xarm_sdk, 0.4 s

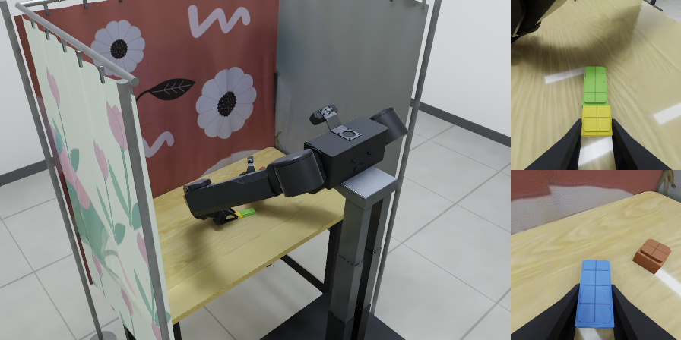R 592 -92 18, 75 -48 -45, -54 -84 0, 31. L 430 121 15, -24 -84 -49, -96 27 1, 30. Camera -789 1011 1269, 64 -52 -56, -64 -77 0
right.set_servo_cartesian([592.0, -92.2, 17.8, -179.6, -63.1, -32.9])
right.set_gripper_position(261)
left.set_servo_cartesian([430.1, 120.8, 15.4, 179.3, -60.9, -105.2])
left.set_gripper_position(255)

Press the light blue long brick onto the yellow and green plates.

right.set_servo_cartesian([592.6, -95.0, 17.6, -179.6, -63.1, -32.8])
right.set_gripper_position(0)
left.set_servo_cartesian([430.0, 120.8, 15.4, 179.1, -61.0, -104.9])
left.set_gripper_position(0)
